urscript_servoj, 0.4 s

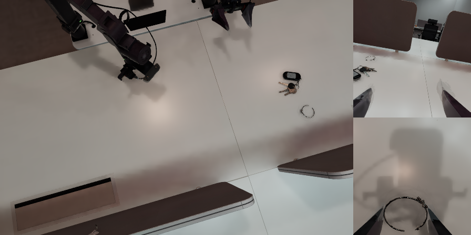R joints 40 98 71 -50 3 4, 275 -80 58, 16 11 -98, 58 -81 0, 53. L joints 2 2 0 5 0 -9, 248 308 160, 100 3 0, 3 -98 18, 88. Camera 637 -35 829, -18 5 -98, 27 96 0
servoj([0.6990, 1.7043, 1.2363, -0.8686, 0.0464, 0.0716]) # right
rq_move(103) # right
servoj([0.0334, 0.0393, 0.0038, 0.0818, 0.0044, -0.1605]) # left
rq_move(0) # left

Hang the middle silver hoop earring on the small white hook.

servoj([0.7000, 1.6951, 1.2351, -0.8776, 0.0458, 0.0627]) # right
rq_move(117) # right
